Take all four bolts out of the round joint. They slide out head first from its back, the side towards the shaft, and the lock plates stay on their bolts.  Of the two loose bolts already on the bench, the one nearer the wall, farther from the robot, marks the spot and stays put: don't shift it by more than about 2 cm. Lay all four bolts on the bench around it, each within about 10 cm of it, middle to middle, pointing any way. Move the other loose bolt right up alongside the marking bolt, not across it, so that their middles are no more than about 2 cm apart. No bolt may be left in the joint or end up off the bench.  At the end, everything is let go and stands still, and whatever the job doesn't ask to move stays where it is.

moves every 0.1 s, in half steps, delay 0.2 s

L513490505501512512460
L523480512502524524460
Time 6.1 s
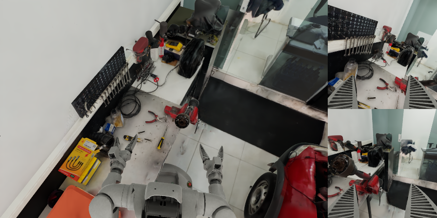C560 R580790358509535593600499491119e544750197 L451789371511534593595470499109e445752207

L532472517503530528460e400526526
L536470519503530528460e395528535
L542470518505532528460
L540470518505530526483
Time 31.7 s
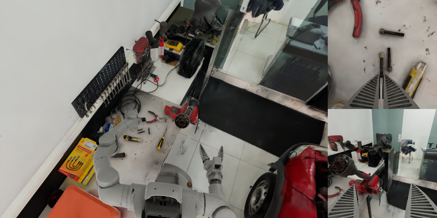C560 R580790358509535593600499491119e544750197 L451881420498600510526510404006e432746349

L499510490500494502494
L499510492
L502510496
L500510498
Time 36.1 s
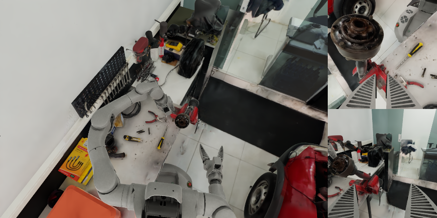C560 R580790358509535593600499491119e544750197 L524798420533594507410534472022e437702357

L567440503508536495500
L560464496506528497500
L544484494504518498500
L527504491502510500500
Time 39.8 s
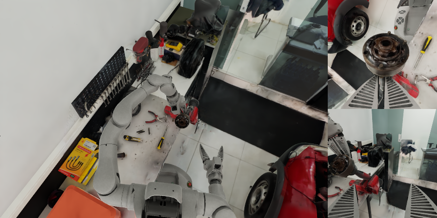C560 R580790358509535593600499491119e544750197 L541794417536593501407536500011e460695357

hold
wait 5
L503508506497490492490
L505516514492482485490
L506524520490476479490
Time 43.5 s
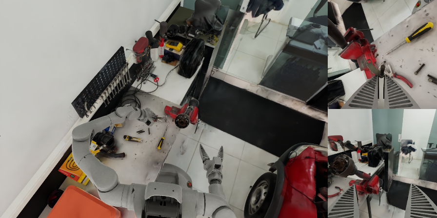C560 R580790358509535593600499491119e544750197 L490837429541584534434554447011e408718345

L430544501507490511490
L452530499505494508490
L452530499503494508490
L440536500505492512490
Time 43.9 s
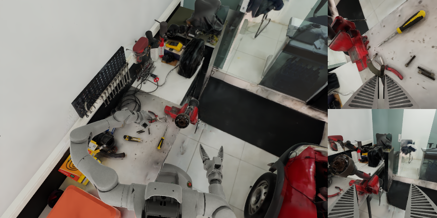C560 R580790358509535593600499491119e544750197 L481843429536585538434552446011e405720343

L432544499505490512490e482524482
L454528499503494508490e486520485
L449538491501492510490
L438540498505492512490
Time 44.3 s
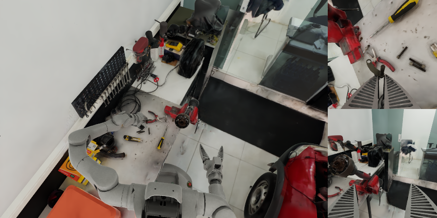C560 R580790358509535593600499491119e544750197 L471849429529586542433550444011e403723341

L429544497505490512490
L451528497503494508490
L452528499505494508490
L438534502507492511490
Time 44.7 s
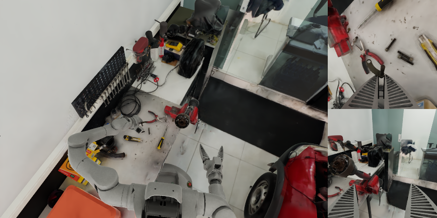C560 R580790358509535593600499491119e544750197 L461856428521586546433547442011e402726339

L425544497505490514490
L450528501503492508490
L450530501503492508490
L438536502505492512490
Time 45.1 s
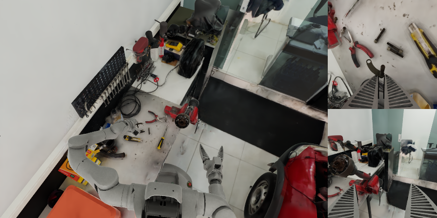C560 R580790358509535593600499491119e544750197 L450863429513586550434545440011e402729338

L434542499505492514490
L456528498505494508490e499524490
L472532499505494508490e508530495
L473544495503494510490
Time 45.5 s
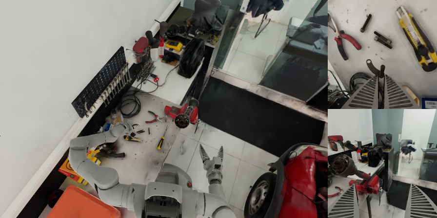C560 R580790358509535593600499491119e544750197 L441869429505584554434544438011e403733338

L481542494503494508490
L488528499503496506490
L490524499503498506490
L494520501503498506490
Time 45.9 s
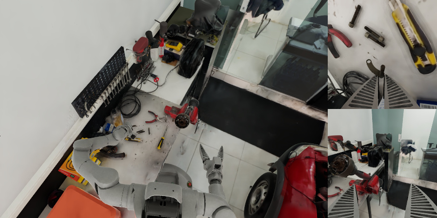C560 R580790358509535593600499491119e544750197 L438876429500583555435542437011e406738339

L494518499
L494514501502498504490
L492514501
L494512501502498504490
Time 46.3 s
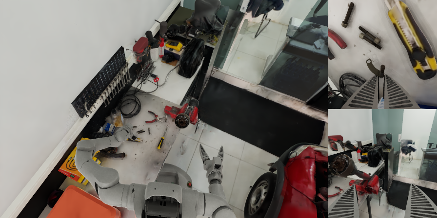C560 R580790358509535593600499491119e544750197 L438879429498583556435541436011e409741339

L494512501
L496512500
L494506501
L494502501
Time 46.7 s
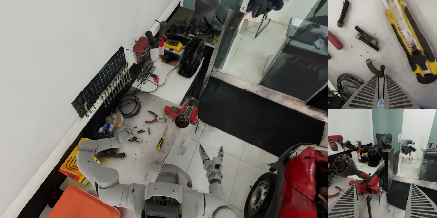C560 R580790358509535593600499491119e544750197 L438882429497583556435541436011e410743339

L494500503
L494500501
L494498501
L494498501
L496498500
hold
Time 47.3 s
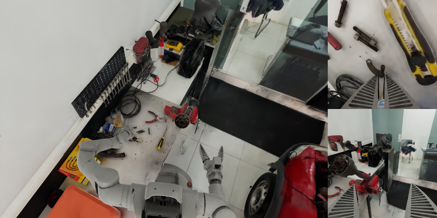C560 R580790358509535593600499491119e544750197 L438882429496582557435541436011e410743340

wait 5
L500500500500498502515
L500500500500498502515
L504500502500500500512
hold
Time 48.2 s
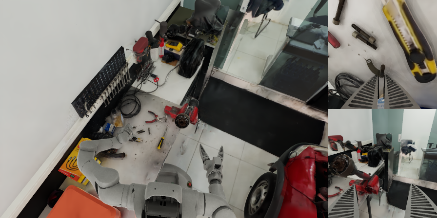C560 R580790358509535593600499491119e544750197 L437881429495582557435541436022e411743340

hold
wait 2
L501474488
L504446476
L527428487501500488500
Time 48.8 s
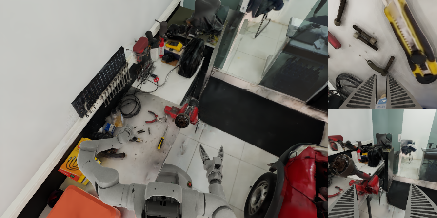C560 R580790358509535593600499491119e544750197 L439879426495583556435540436023e408741339

L554426497500500476500
L564444502497500472500
L565460504495500472500
L563466504495502474500
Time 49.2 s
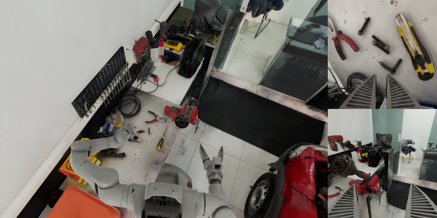C560 R580790358509535593600499491119e544750197 L448868425506583555440548435023e402735336

L565464504497502474500
L565464504497500474500
L565466504497500474500
L567468503495502472500e493504491
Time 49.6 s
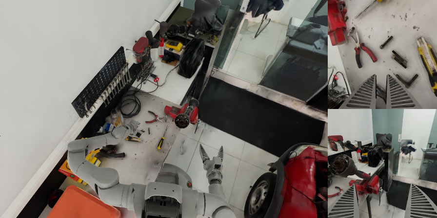C560 R580790358509535593600499491119e544750197 L463860426524581553451557434023e400732335

L565470504495502472500e495508490
L556482492493500475500
L560478496496500476500
L565470504495500474500
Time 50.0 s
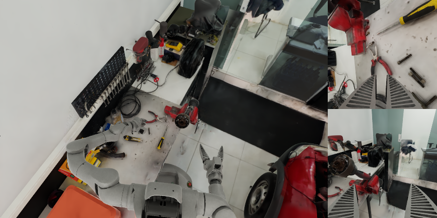C560 R580790358509535593600499491119e544750197 L476853427540576551462564433023e399733334

L566470501495502474500
L564468500497502472500
L566468495495502470500
L556474494495500474500
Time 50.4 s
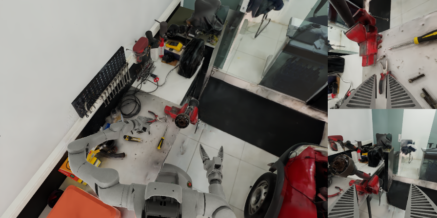C560 R580790358509535593600499491119e544750197 L490846428555568548474569432023e400734335

L559466490495502470500
L567458483494502464500
L564454476494502462500e503530490
L559458468494504460500e505536487
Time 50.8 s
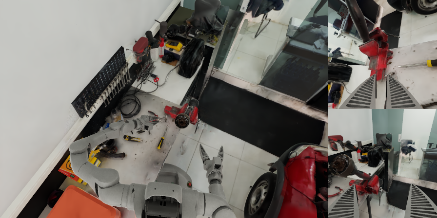C560 R580790358509535593600499491119e544750197 L501839427568557546487571430023e401737335

L550466455492504461500
L548464453492504463500
L544456455492504461500
L540456454492504461500
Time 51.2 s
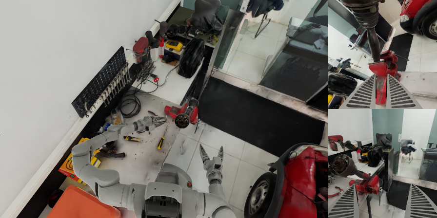C560 R580790358509535593600499491119e544750197 L514828419584535541507569427023e403744333

L537456452494502460500
L539456452494502460500
L542458454492502463500
L542454458492502465500
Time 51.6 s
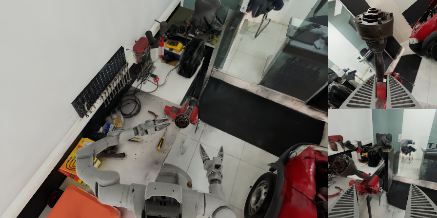C560 R580790358509535593600499491119e544750197 L521819410591515539522562425023e406750332

L537460472494498477500
L535468486494494484500e496520480
L526478499497494492500e494512484
L517502492
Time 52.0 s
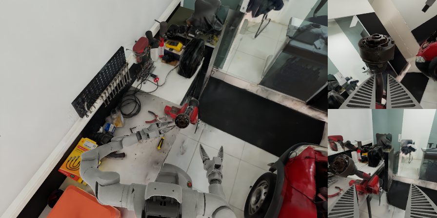C560 R580790358509535593600499491119e544750197 L528809406592499540534555423023e409756330

L512500499
L512498501
L512496501
L512494503
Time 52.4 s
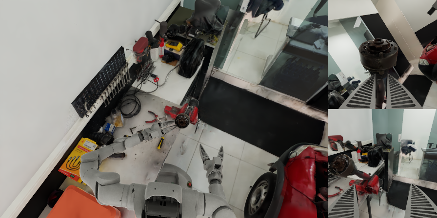C560 R580790358509535593600499491119e544750197 L531809405591499540535554423023e409757329

L508496503
L504498502
hold
hold
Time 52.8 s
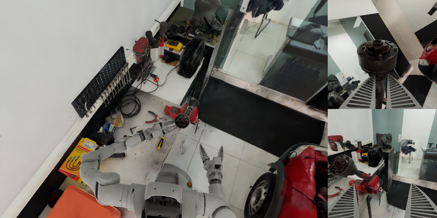C560 R580790358509535593600499491119e544750197 L533809405592499540535554423023e409757329

hold
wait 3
L500496502
L500494502
L498496502
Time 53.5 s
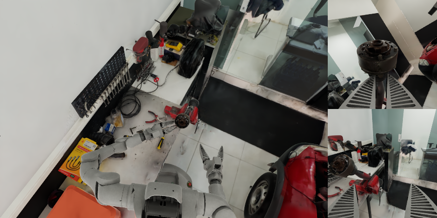C560 R580790358509535593600499491119e544750197 L533809405591499540535554423023e409757329

hold
hold
hold
L498500502498500500483
L500500502498500500483
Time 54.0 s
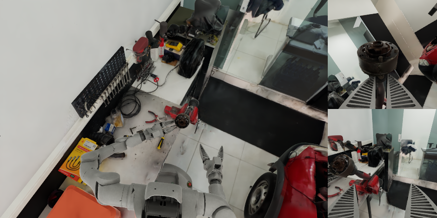C560 R580790358509535593600499491119e544750197 L533808405592499540534554423017e409756329

L500500500500500500494
L500500500500500500495
L500500500500500500495
hold
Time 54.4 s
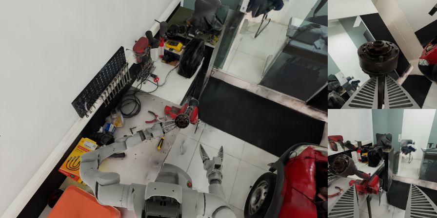C560 R580790358509535593600499491119e544750197 L533808405592499540534553423011e409757329

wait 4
L503508506500498498490
L505516514497494494490
L510526521495490490490
L515530525495488488490
L517534526495488488490
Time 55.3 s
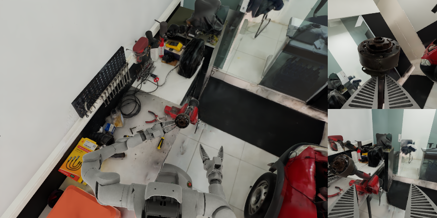C560 R580790358509535593600499491119e544750197 L534811408590497544539552424011e414760330

L517536528495488488490
L499534534492486497490
L481530536488486505490
L453520537490488517490
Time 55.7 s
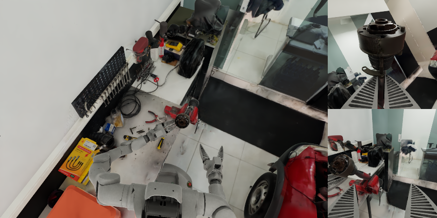C560 R580790358509535593600499491119e544750197 L536818414585494552548546426011e420764330

L435510533488492525490
L440502526492496523490
L440504524492496525490e436452484
L434508527491494529490e438448482
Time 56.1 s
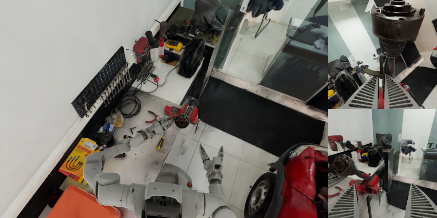C560 R580790358509535593600499491119e544750197 L526820421582509557547547425011e411758329

L441514518490494523490
L443520516490496523490
L440524520491496527490
L446520519492494523490
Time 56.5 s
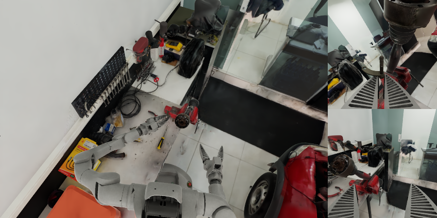C560 R580790358509535593600499491119e544750197 L514823424577527558541550423011e401749327

L449528515492494521490
L447542509490496523490
L447544509490496523490
L447544509492496523490
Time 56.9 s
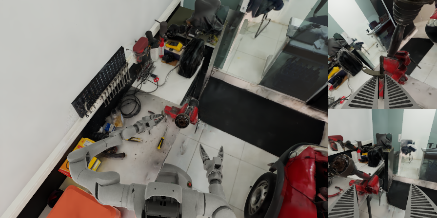C560 R580790358509535593600499491119e544750197 L502831428567545559534552421011e397743327

L447548509492496525490e496496498
L447548509492496525490e500498500
L450556501490494523490
L450554503490496525490
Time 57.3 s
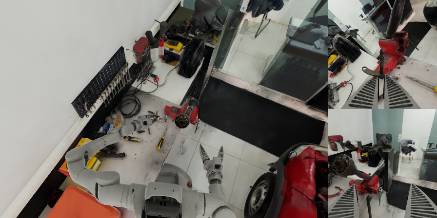C560 R580790358509535593600499491119e544750197 L490840430556559558528552420011e396740327

L452546507490496523490
L451544511490496523490
L447548511492496525490
L447544513492494525490
